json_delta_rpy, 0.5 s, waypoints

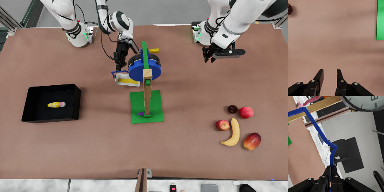R 404 -138 234, 99 -12 -4, 0 -31 95, 6. L 395 363 316, -1 1 -100, 1 -100 -1, 29. Camera 819 26 939, -33 -2 -94, 0 100 -2

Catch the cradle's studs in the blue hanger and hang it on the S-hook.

{"right": {"position": {"x": 35.8, "y": 98.1, "z": -26.0}, "rotation": {"roll": -4.3, "pitch": -8.8, "yaw": 10.0}, "grip": 0.00}, "left": {"position": {"x": -0.1, "y": -0.3, "z": -0.1}, "rotation": {"roll": -0.3, "pitch": 0.1, "yaw": -0.1}}}
